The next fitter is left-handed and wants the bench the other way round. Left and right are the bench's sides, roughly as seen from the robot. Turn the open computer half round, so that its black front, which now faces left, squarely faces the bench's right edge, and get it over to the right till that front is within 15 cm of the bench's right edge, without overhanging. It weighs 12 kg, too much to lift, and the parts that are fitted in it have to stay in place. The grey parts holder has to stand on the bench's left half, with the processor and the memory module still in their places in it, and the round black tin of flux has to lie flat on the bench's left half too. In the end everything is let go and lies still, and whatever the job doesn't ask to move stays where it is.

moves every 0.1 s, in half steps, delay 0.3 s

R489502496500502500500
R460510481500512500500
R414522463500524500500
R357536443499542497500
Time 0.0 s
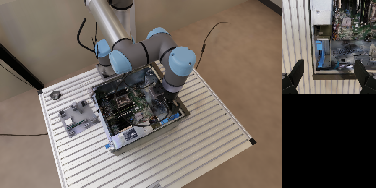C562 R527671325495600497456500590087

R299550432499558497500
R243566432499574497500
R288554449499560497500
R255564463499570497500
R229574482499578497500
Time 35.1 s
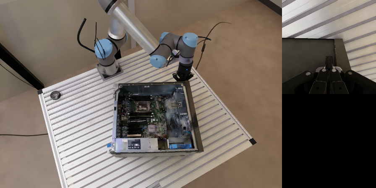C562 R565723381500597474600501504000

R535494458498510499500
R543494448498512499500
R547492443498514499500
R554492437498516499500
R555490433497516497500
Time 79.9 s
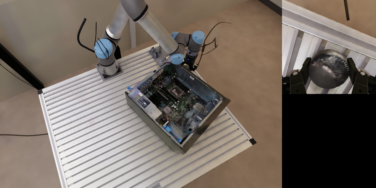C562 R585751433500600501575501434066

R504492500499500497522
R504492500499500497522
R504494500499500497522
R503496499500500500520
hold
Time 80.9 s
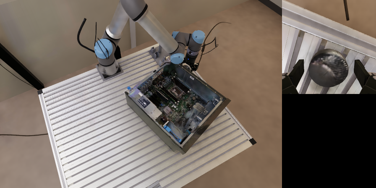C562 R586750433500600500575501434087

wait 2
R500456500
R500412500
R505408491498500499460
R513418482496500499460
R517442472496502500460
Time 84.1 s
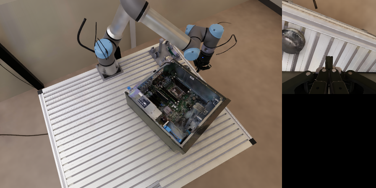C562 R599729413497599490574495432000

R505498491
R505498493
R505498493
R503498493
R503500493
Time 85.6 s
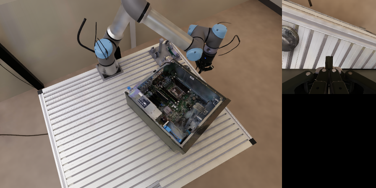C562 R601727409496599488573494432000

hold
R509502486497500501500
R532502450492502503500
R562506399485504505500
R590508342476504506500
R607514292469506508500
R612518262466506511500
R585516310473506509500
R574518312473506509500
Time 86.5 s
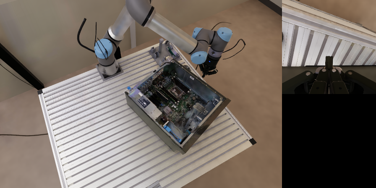C562 R608728399494598482572492431000

R558518331477506509500
R544516361480504507500
R529512402487504506500
R516508440492502503500
R509504469
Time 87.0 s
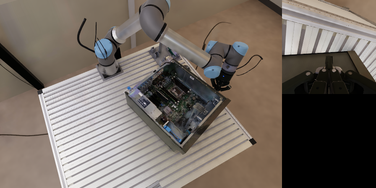C562 R621730369489594468571485431000

R506502485
R502500494
hold
hold
R495500496
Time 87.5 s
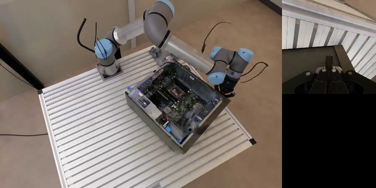C562 R624731359487592464570483431000

R490500492
R489500479500502500500
R488500470
R490498460499504497500
R491498456499506497500
R492498452499506497500
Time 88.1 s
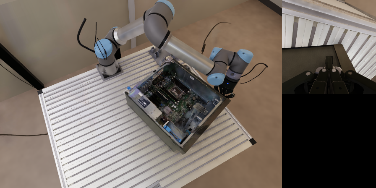C562 R623732358486592464570483431000

R491500445498508499500
R488500446500508500500
R486500448499508502500
R485500449499508502500
R483502449499510502500
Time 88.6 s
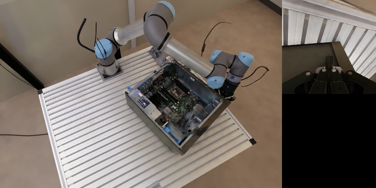C562 R622732351487592464568482429000

R481502448499510502500
R481502448500512500500
R479502447500512500500
R483500455500510500500
R481500454499510502500
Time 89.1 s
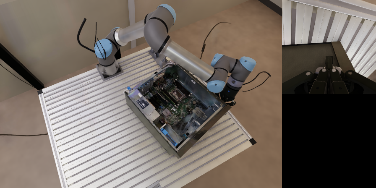C562 R621732345485592465566482427000

R481502454499510502500
R480502452499510502500
R479502449499510502500
R477502448500510500500
R477502448500510500500
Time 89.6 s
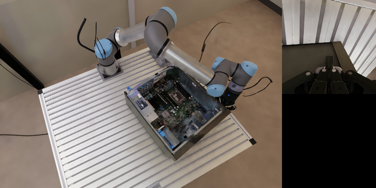C562 R619732338484592465562482423000

R477502448500510500500
R480502458499510502500
R478502457499510502500
R478500457499510502500
R475500454499510502500
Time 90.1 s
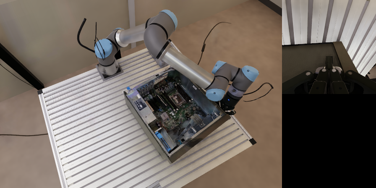C562 R617732332482592466558482421000

R474500451499510502500
R474502451500510500500
R472502449500510500500
R472502449500512500500
R478502457500510500500
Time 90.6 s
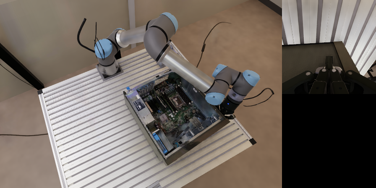C562 R614732326480592467555482418000

R475500458499510502500
R475500458499510502500
R474500456499510502500
R471500453499510502500
R469500452500510500500
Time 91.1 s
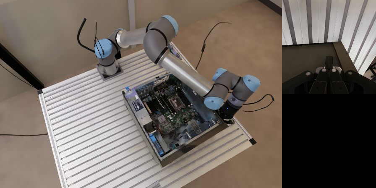C562 R612732320479592468551482416000

R470500450500510500500
R470500450500512500500
R474500460500510500500
R474500460499510502500
R473500460499510502500
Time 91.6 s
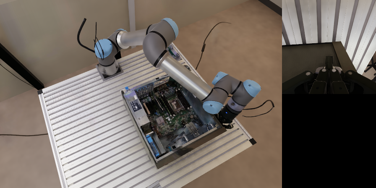C562 R608732313478592469547482413000

R469502458499510502500
R468502456499510502500
R466502453500510500500
R466502453500510500500
R466500453500512500500
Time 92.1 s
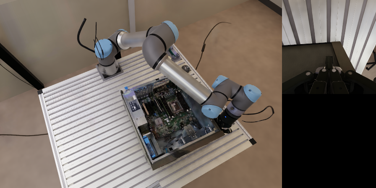C562 R605732307476592470542482411000

R472500461500510500500
R469500463499510502500
R469500463499510502500
R466502459499510502500
R465502457499510502500
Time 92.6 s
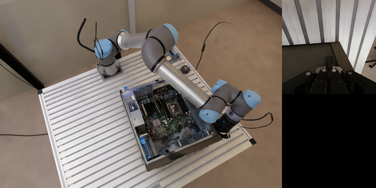C562 R601732302475592471538482409000

R463502456501510503500
R463502456502510501500
R463502456502512501500
R467502464500510500500
R467500464500510500500
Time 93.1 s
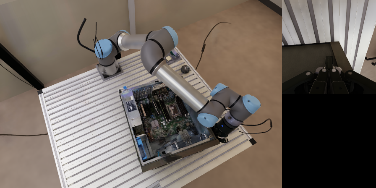C562 R597732296473592472534482408000

R467500464499510502500
R463500462499510502500
R462502460499510502500
R460502459499510502500
R460502459499510502500
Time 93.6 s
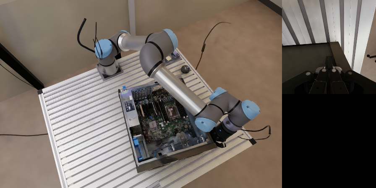C562 R593732291472593474529483406000

R466500466500510500500
R466500466500510500500
R464500465500510500500
R462500464500510500500
R458500463499510502500
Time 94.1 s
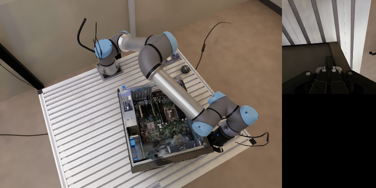C562 R589732286471592475525482405000

R457500462499510502500
R457500462499510502500
R457500462499512502500
R463502467500510500500
R463502469500510500500
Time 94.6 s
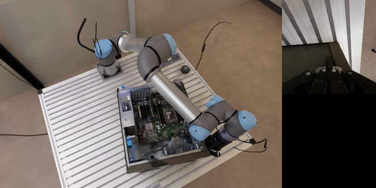C562 R584732281470592477521482404000

R463502469500510500500
R461500468500510500500
R457500467501510503500
R455500466501510503500
R455500466501510503500
